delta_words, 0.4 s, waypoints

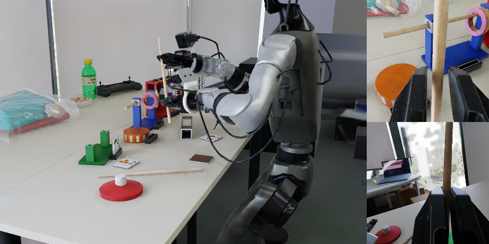R -60 161 1214, -73 -24 -64, -68 16 72, 5. L -43 282 1197, -68 19 71, 72 -1 69, 16. Camera 400, 0 27 96, 100 0 0

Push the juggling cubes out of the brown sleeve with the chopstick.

R right 0 tipaway 0 open 13 L up 1 tipaway 0 close 16
